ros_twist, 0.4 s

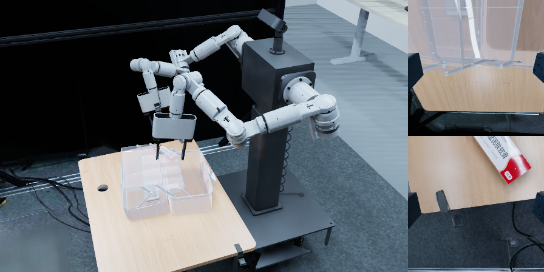R 453 -282 122, -15 30 -94, 97 -15 -20, 94. L 538 162 260, 18 5 -98, -97 16 -17, 94. Camera 869 1474 1279, -28 -78 -56, -94 34 0

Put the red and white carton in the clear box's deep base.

right_twist: {linear: {x: 0.016, y: 0.083, z: -0.010}, angular: {x: 0.28, y: -0.18, z: 0.78}}
right_gripper: {position: 0.094}
left_twist: {linear: {x: 0.000, y: 0.000, z: 0.000}, angular: {x: 0.00, y: 0.00, z: 0.00}}
left_gripper: {position: 0.094}
